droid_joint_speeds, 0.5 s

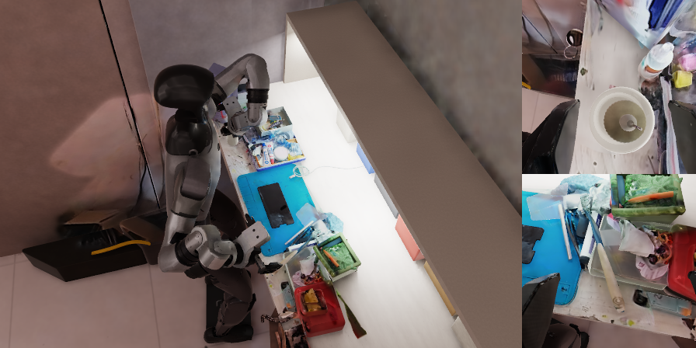R joints 14 -38 -65 -49 10 77 84, 172 -273 153, 74 32 -59, 39 -92 0, 81. L joints -113 54 -134 -38 39 -71 -51, 94 238 56, -17 58 -79, 96 29 0, 54. Camera 101 -850 1196, 5 62 -78, 100 -8 0

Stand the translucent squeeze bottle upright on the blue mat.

[0.00, 0.00, 0.00, 0.00, 0.00, 0.00, 0.00, 0.00, 0.00, -0.02, 0.00, 0.00, -0.01, 0.01, -0.02, 0.64]
